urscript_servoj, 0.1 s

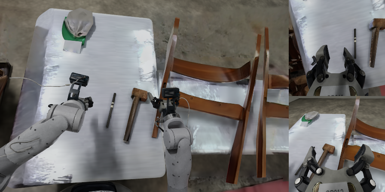R joints -82 -71 89 -119 -71 2 51, 554 -243 204, 96 13 -24, 14 -99 -1, 126. L joints 50 -66 -47 -110 63 40 -84, 514 106 161, 67 -10 -74, -15 -99 0, 46. Camera 148 8 951, 44 -20 -88, -2 -98 21
servoj([-1.4321, -1.2406, 1.5551, -2.0756, -1.2409, 0.0406, 0.8947]) # right
rq_move(0) # right
servoj([0.8804, -1.1457, -0.8135, -1.9177, 1.1063, 0.7005, -1.4614]) # left
rq_move(163) # left

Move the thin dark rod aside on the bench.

servoj([0.8547, -1.2199, -0.7443, -1.8667, 1.1459, 0.7431, -1.5012]) # left
